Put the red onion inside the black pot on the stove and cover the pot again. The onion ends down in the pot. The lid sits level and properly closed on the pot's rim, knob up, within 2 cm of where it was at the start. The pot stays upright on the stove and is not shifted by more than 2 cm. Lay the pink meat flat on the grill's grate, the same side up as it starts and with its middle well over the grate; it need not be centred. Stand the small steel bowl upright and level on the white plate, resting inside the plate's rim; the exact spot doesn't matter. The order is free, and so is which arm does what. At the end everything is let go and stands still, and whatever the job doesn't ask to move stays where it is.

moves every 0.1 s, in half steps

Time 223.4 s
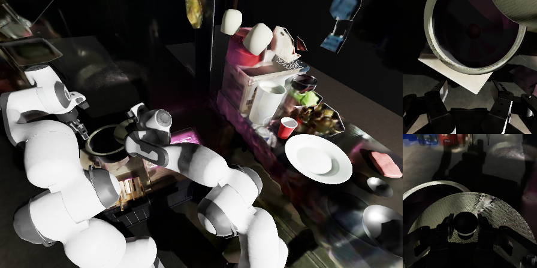C545 R406668430435558549562502579033e520629313 L356662404501600502584501446064e418617303

R425500507 L461490427494504502500
R420502505 L460488424494504502500
R418502506 L461488421494504502500
R409500505 L456486414494504500500
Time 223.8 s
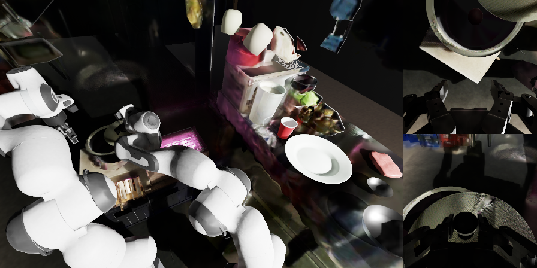C545 R394668428435557550562502579033e513634315 L349660395500600503584501446064e418616298

R425500507 L464490428494504500500
R422502506 L464488428494504500500
R419504508 L465490430494504500500
R414504507 L464488428492504501500
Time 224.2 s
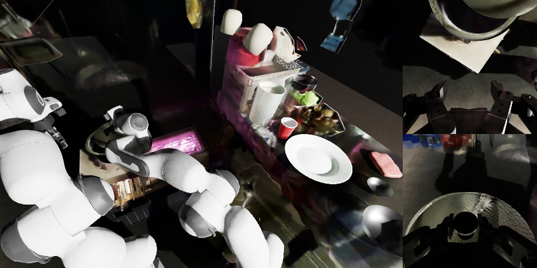C545 R382669425435557549561502579033e506640316 L343658387501600503584501446064e418616295

R428504510 L470492439494504500500
R441518514 L483494455494502500500
R458530518505502496490 L494498470494502502500
R469536519505502496490 L500502480492504501500
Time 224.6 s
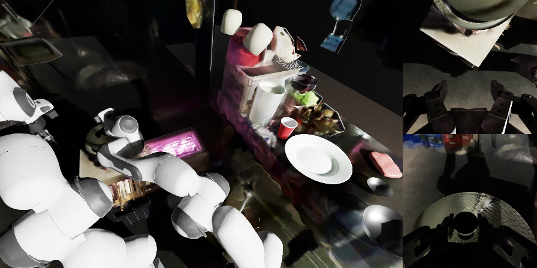C545 R373672424434557549561502579033e500647317 L340657382501600503584501446064e418616293

R475534519503502497490 L502504484492504501500
R484528520503504497490 L502504484492504501500
R492520518505504496490 L502504484492504501500
R497516519506502498490 L502502488494502502500
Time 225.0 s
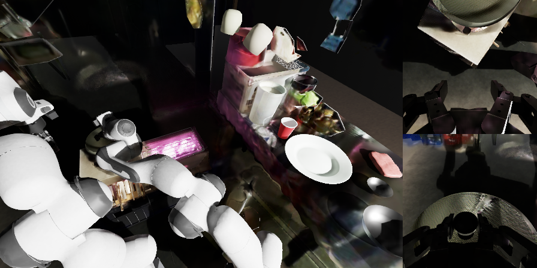C545 R371676424435558549561502579033e497650318 L340657381501600501584500445064e418616293

R501516517 L501500493
R501516517 L502500495
R502518516 L500500496
R502514516
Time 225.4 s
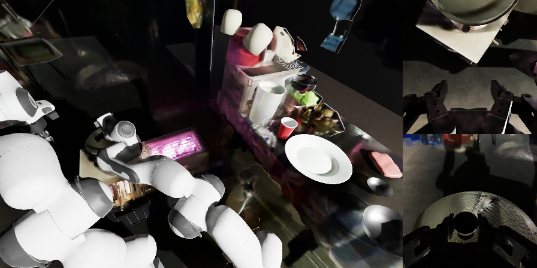C545 R370679424435558549561502579033e497651318 L340657381500600499583500444064e418616293

R504510514
R505510513
R505510513
R505510513
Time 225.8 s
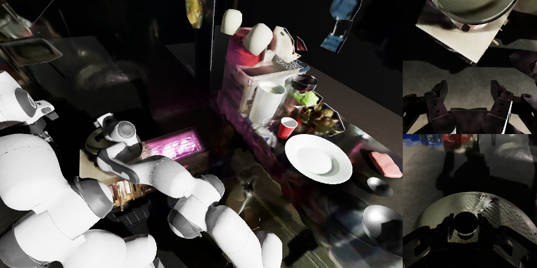C545 R370679424435557550562502579033e496651319 L340657380500600500583500445064e418616293

R505510513
R505510511
R505510511
R503510507
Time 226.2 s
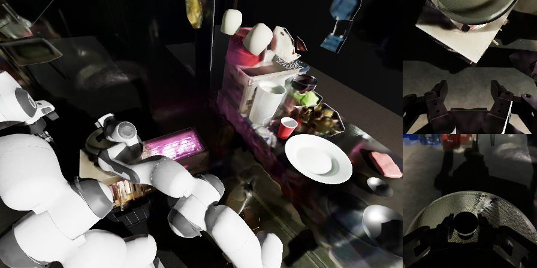C545 R371680426435557550562500579033e496652319 L340657380500600500583500445064e418616293

hold
hold
hold
R500498500499500498523
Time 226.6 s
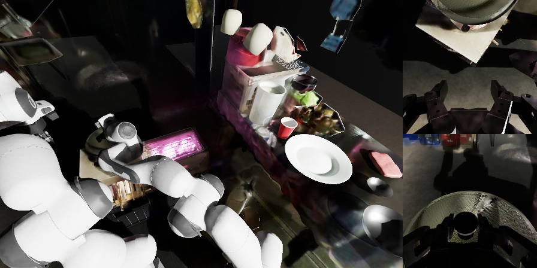C545 R371680426436557551562500579033e496652319 L340657380500600500583500445064e418616293

R500498500499500498523
R500498500498500501523
R499498498498500501515
R497498497498500501506
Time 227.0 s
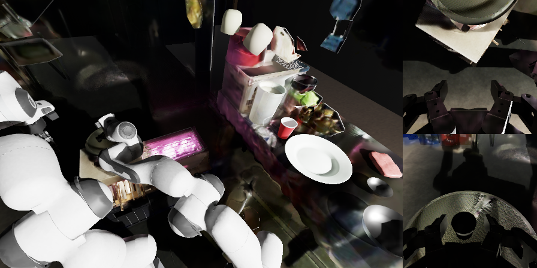C545 R371680426436557551562499579056e496652319 L340657380500600500583500445064e418616293

R497498497
R497500497
hold
hold
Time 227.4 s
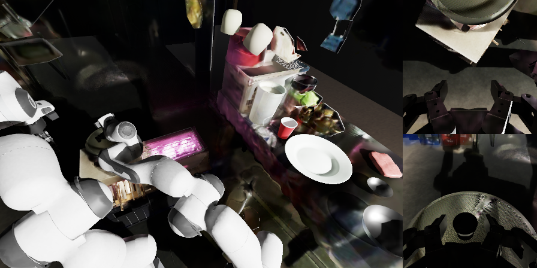C545 R371680426436557551562500579056e496652319 L340657380500600500583500445064e418616293

hold
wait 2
R523480482
R546460464
R582438447499502498500
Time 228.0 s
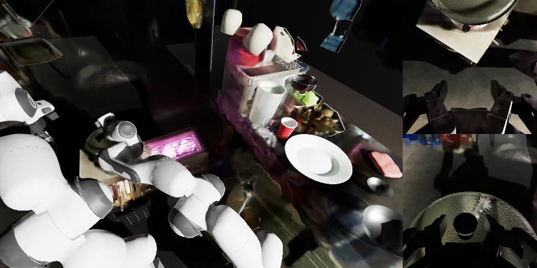C545 R372678425435557551562500579056e498649318 L340657380500600500583500445064e418616293

R615424433
R631430435498502494500
R637446439496500491500
R638464447495500489500
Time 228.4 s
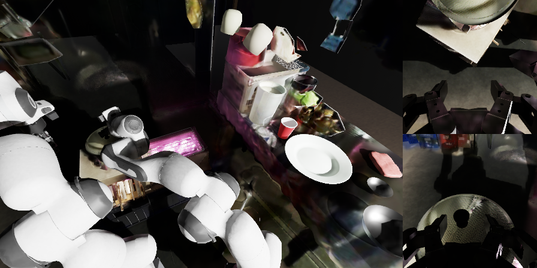C545 R384665420436557552563501577056e507636311 L340657380500600500583500445064e418616293

R607490456498498490500
R604496459497498488500
R605496461497498488500
R614488461497498488500
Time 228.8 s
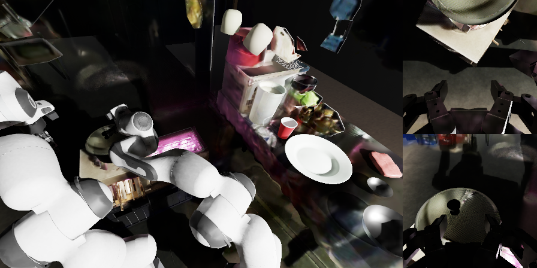C545 R395661418438559552564500577056e516629307 L340657380500600500583500445064e418616293

R596492465498498490500
R602488464495498489500
R605488461495498489500
R612484462495498489500
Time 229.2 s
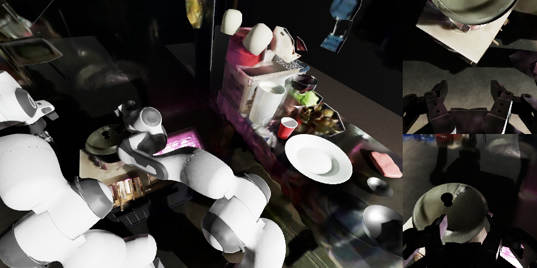C545 R406656417440562551565499576056e524624303 L340657380500600500583500445064e418616293

R593492464496496491500
R597492462496496491500
R601492462496496491500
R610488463496498491500
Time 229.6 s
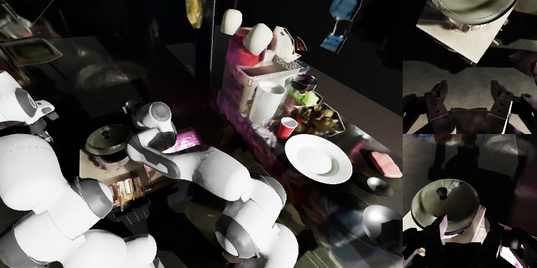C545 R417651415442564551565498576056e532620299 L340657380500600500583500445064e418616293

R592496466497498493500
R596494465497498493500
R599494463494498492500
R608492464494498490500
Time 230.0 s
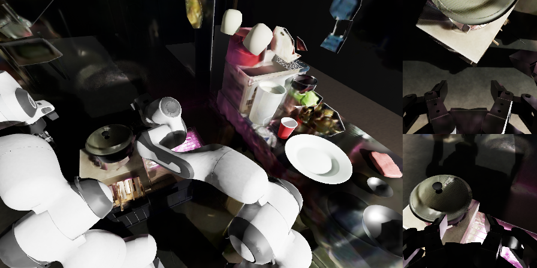C545 R428646413444566551566497575056e540617296 L340657380500600500583500445064e418616293

R590498467495498493500
R594496465495498493500
R598496464497496493500
R607494465496496491500
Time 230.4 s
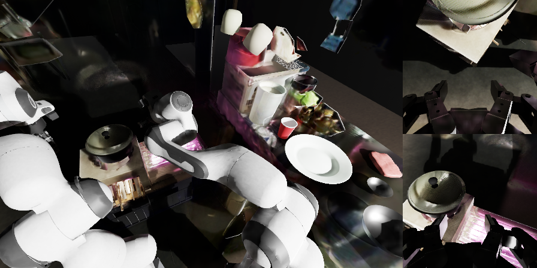C545 R439641412446568550566497575056e548616292 L340657380500600500583500445064e418616293

R588500468497496493500
R592498466497496493500
R594498465496496491500
R602496464496496491500
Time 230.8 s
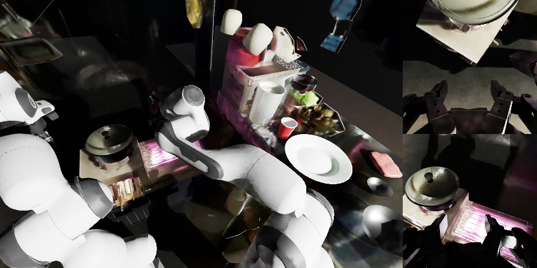C545 R450637410449570550567496574056e554615288 L340657380500600500583500445064e418616293

R584504467497496493500
R586502467497496493500
R589502465496494491500
R598498466496494491500
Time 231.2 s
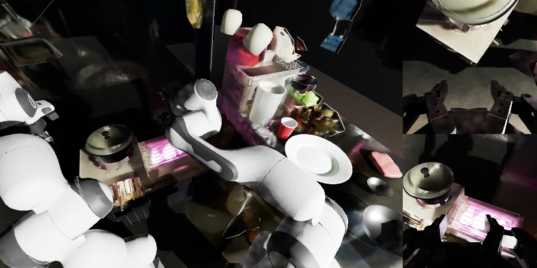C545 R461632409451572550568495574056e560615285 L340657380500600500583500445064e418616293

R580504469497494493500
R585500469497496493500
R587502468497496493500
R588502468497496493500
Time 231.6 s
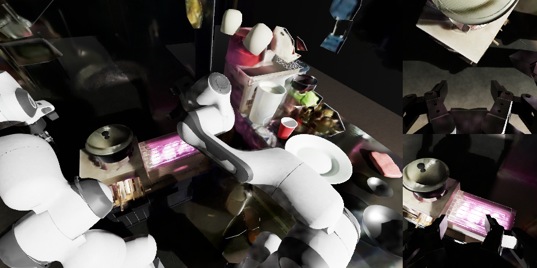C545 R472628407453573549568495573056e565616281 L340657380500600500583500445064e418616293

R577504470497494493500
R568506472497494493500
R558510474497494493500
R552512479498494494500
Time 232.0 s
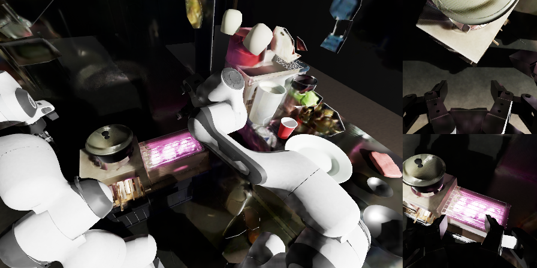C545 R481625405454575549568494573056e569617278 L340657380500600500583500445064e418616293

R546512481498494494500
R541514483498494494500
R536514483498494494500
R532514484498494494500
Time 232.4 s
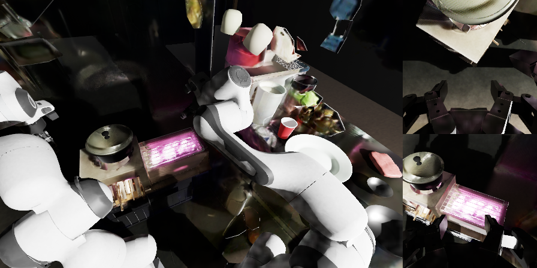C545 R485623404455575548569494573056e571617277 L340657380500600500583500445064e418616293

R531514485498494494500
R531514485498494494500
R529516486498494496500
R524518486498494496500
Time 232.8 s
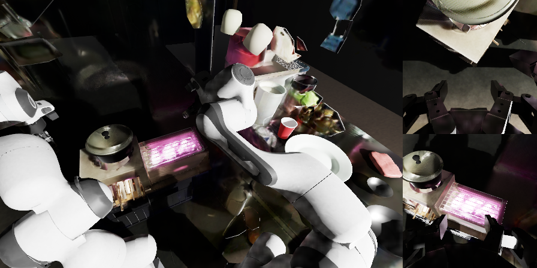C545 R487622404456576548569494573056e571617276 L340657380500600500583500445064e418616293

R521520487498494496500
R516522487498494496500
R514522488498494496500
R512522488498494496500
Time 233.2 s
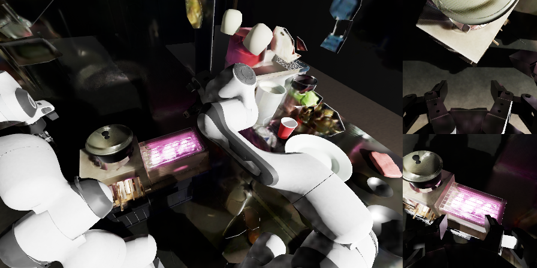C545 R488622404456576548569494572056e572617276 L340657380500600500583500445064e418616293

R512522488498494496500
R511520489499494498500
R509518490
R504512490
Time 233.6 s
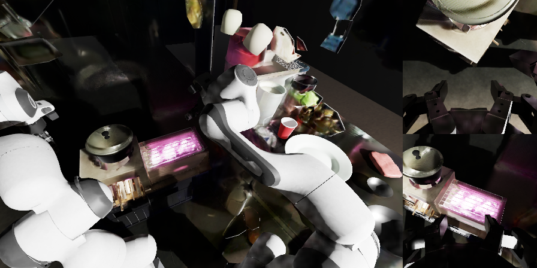C545 R490624403456577547567493574056e573618276 L340657380500600500583500445064e418616293

R499506492
R496502495
R496498500
R494498502
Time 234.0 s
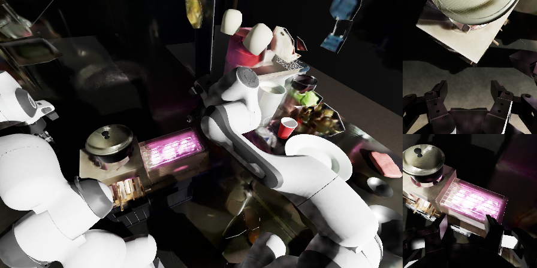C545 R490625402456577546566494575056e574618275 L340657380500600500583500445064e418616293

R495498504
R496498506
R498498505
R498498505
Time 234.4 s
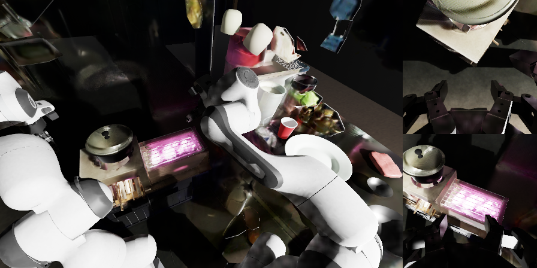C545 R490625402455577546566494575056e574618275 L340657380500600500583500445064e418616293

R498500505
R500500504
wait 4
R507502506501502497500e496498500
R538506519502506495500e498500494
R586512536504512490500e498500486
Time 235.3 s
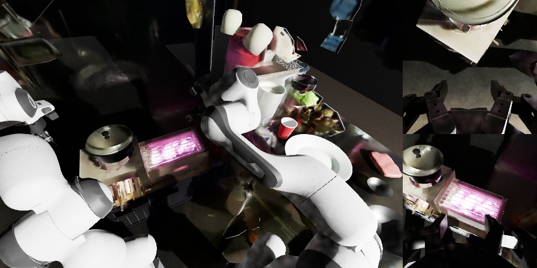C545 R492625403457577547567493574056e574618275 L340657380500600500583500445064e418616293

R645520552506520482500e497502473
R703530561507526475500e495504461
R752540554507530469500e492504449
R792546535505534465500e489506437
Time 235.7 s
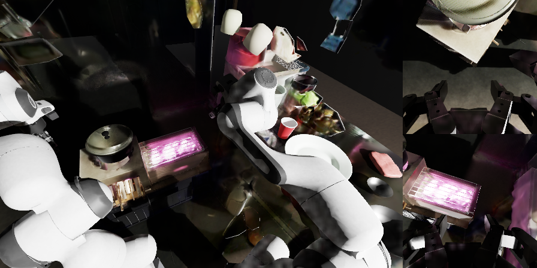C545 R516629413470578555574483565056e573618272 L340657380500600500583500445064e418616293

R714534509502524473500e494506448
R730536487499526472500e489508442
R759540462497528467500e480510437
R703534461496522474500e481508449
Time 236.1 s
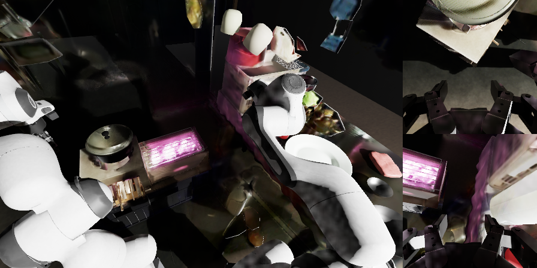C545 R560635416495581559581469550056e571619264 L340657380500600500583500445064e418616293

R740538435492528471500e472508442
R763542404488532466500e461510438
R701534415489524472500e466508449
R722538382486526471500e456510447
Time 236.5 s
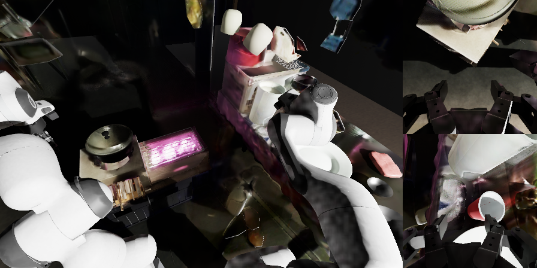C545 R597640406516582555582458539056e566620258 L340657380500600500583500445064e418616293

R730540350481530471500e447512446
R674532376484524476500e456510457
R680534345480526478500e446510458
R678536322477528477500e440510460
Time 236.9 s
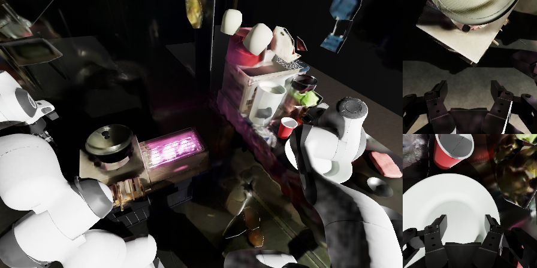C545 R625644390532583546582451531056e561620253 L340657380500600500583500445064e418616293

R686538291472530475500e429512464
R627530337478522483500e443510472
R603526336478520488500e444510475
R585524344478520489500e447510481
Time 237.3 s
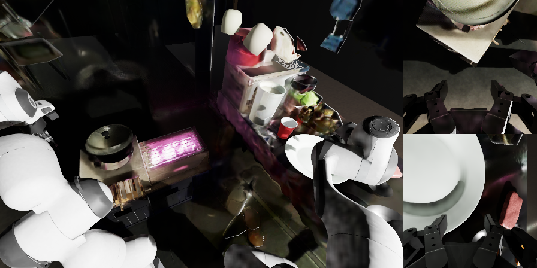C545 R653649362548583529580445525056e552621250 L340657380500600500583500445064e418616293

R579524340476520490500e446508485
R563522355479518491500e450508488
R535516392485512495500e460508488
R512510434490506498500e472506490
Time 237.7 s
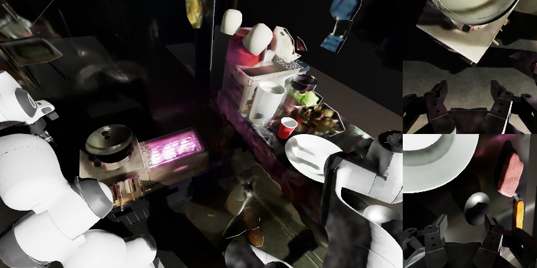C545 R663652344553583519580444522056e547622249 L340657380500600500583500445064e418616293

R497506467493502499500
R492502482
R491502484
R491500484
R491500484
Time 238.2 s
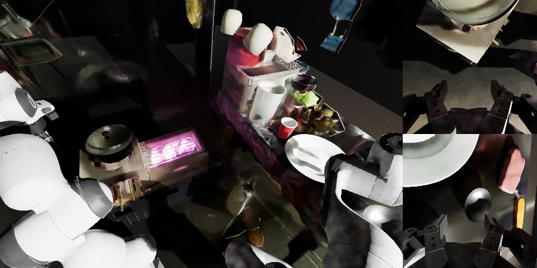C545 R664653342554583517579444523056e546622248 L340657380500600500583500445064e418616293

R491500484
R493500488
R494500492
R498500496
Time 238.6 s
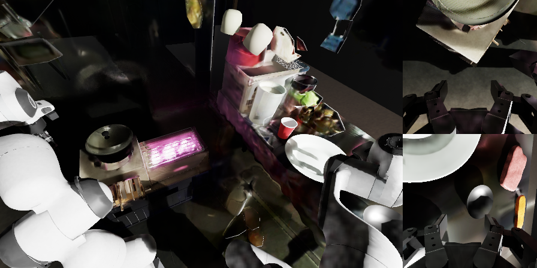C545 R663653340554583516579444523056e545623248 L340657380500600500583500445064e418616293

hold
hold
hold
R518524506500500500465
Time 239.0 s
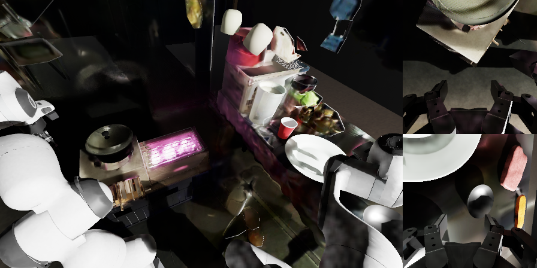C545 R663653340554583516579444523054e545623248 L340657380500600500583500445064e418616293

R533546512500500500465
R547564515500500500469
R554568521502500499479
R550556521502500499489
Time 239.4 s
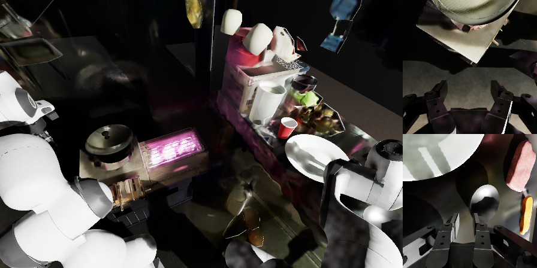C545 R666660340553583515580445524022e546622250 L340657380500600500583500445064e418616293

R544544518
R538532519
R535526516
R528520515
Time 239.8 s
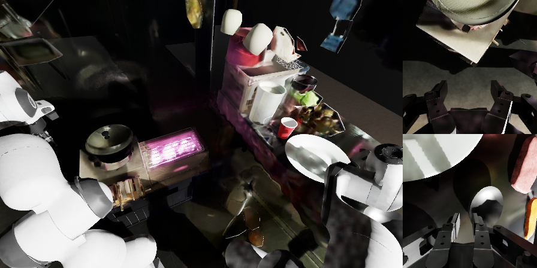C545 R671666342553584514580445524021e549620253 L340657380500600500583500445064e418616293

R525518513
R525516513
R525516513
R525516513
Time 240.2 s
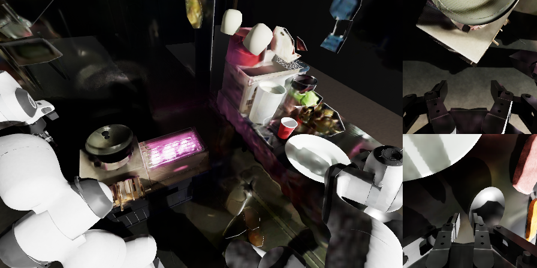C545 R672669342553584514580445524021e550620255 L340657380500600500583500445064e418616293

R525518513
R522516512
R520512511
R515506511
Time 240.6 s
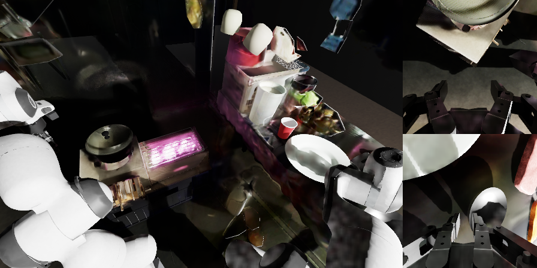C545 R674671342553584514580445524021e551619256 L340657380500600500583500445064e418616293

R515502511
R514500512
R514500512
R512502508
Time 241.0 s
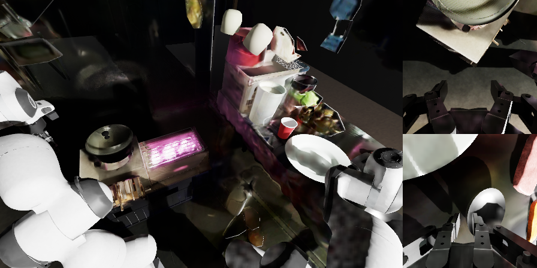C545 R675671343553583515580444524021e551619256 L340657380500600500583500445064e418616293

R508502508
R505500507
R502498506
R501496502
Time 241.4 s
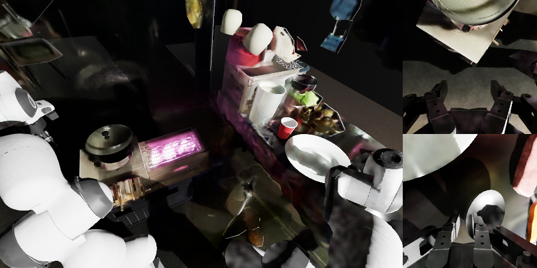C545 R675672344554583516579444524021e552619257 L340657380500600500583500445064e418616293

R500494500
R502494499
R502496499
hold
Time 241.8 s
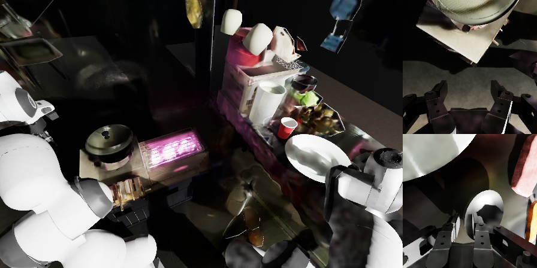C545 R676671344554583516579444524021e552619257 L340657380500600500583500445064e418616293

hold
hold
hold
R497500499500502500479
R497500499500502500479
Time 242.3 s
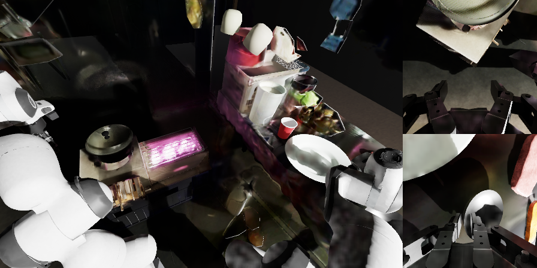C545 R676671344554583516579444524012e552619257 L340657380500600500583500445064e418616293

R497500499500502500484
R497500499501500502493
R497500499500500500493
R497500499500500500493
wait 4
R498466501
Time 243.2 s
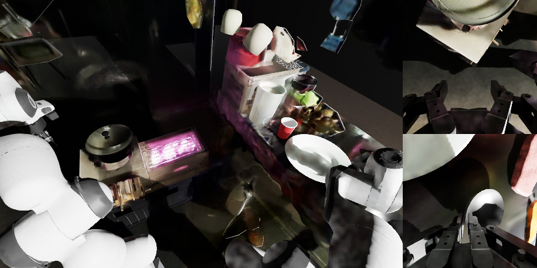C545 R676671344554583516579444523007e552619257 L340657380500600500583500445064e418616293

R500430500
R475406519
R451396538
R427424554
